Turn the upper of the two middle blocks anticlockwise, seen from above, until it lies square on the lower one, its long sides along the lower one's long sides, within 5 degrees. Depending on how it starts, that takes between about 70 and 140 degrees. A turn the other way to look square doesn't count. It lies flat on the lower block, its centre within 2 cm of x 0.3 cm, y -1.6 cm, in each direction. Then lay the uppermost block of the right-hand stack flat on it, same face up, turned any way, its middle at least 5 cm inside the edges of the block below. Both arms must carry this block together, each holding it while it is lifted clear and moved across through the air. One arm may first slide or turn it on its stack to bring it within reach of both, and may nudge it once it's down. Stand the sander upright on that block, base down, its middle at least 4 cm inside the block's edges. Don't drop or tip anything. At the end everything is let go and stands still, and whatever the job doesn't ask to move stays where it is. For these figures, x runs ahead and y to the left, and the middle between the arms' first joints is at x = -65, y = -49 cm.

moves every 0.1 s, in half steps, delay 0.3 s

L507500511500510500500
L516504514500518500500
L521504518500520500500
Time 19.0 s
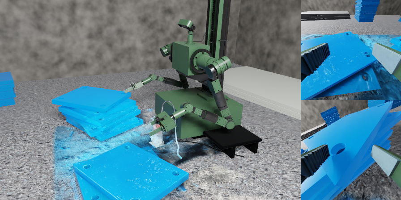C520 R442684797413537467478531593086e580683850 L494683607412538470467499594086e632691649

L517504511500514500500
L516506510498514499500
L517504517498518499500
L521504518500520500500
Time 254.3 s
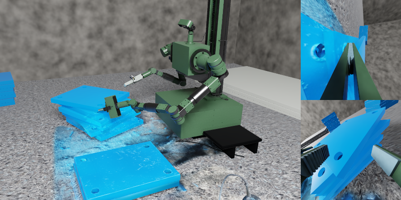C520 R441671810414536464480542589087e575680863 L406686696415537539472408526000e534654616

R485494524491502497500 L494496498497500490500
R485494522491502497500 L493494495496500492500
R485496524491502497500 L492494497496500492500
R491498514494500498500 L496496499
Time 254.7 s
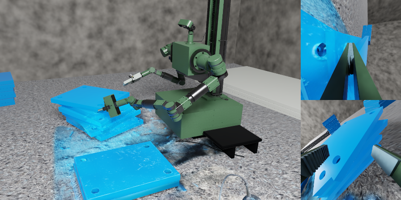C520 R438671815414535463482547586087e574679866 L405685695418542538466410526000e530647614

R491496514494500498500 L496496499499500496500
R486496520491502497500 L496498499499498491500
R485496524490502498500 L492494499499498491500
R485496522490502498500 L492494499498500493500
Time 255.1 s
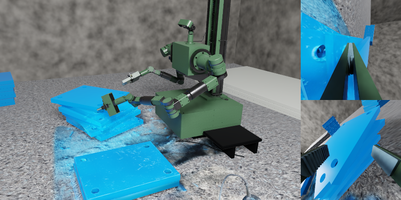C520 R436670819415535462484553583087e571678870 L405685695420548537461412528000e525640613

R485496524491502497500 L494496500497500490500
R485496524491502497500 L494496500497500490500
R485496524491502497500 L493494502498500493500
R490498516494500498500 L496496501498500495500
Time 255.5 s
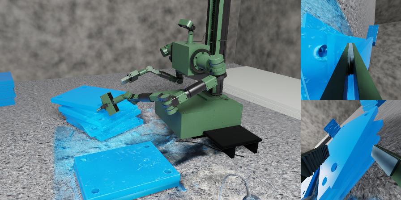C520 R432669824414534461487559579087e569677873 L403684694423553536454416528000e522633614

R488496515494500498495 L496496501498500495500
R484496520491502497495 L494498500498500493500
R483496524490502498500 L492498499498500493500
R483496524490502498500 L491496501498500493500
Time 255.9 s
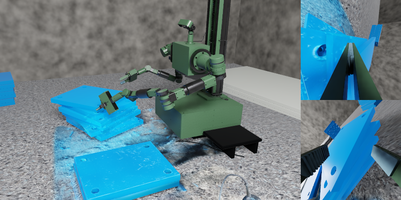C520 R430668828415533459489564576084e567677876 L402684694426557535450418529000e518626615

R483496524491502497500 L491496501498500493500
R484496522491500497500 L493496502500500494500
R484496522491500497500 L494496500500500494500
R490498516494502498500 L496498501
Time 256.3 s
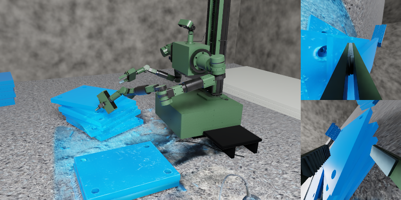C520 R426668833415532458491570571083e565676878 L401684694429562534446422530000e516620617

R488498515494502498500 L492496504498500495500
R481500517492502497500 L492500504498500495500
R479500518491502497500 L492496505498500495500
R479498518490500498500 L492498505498500493500
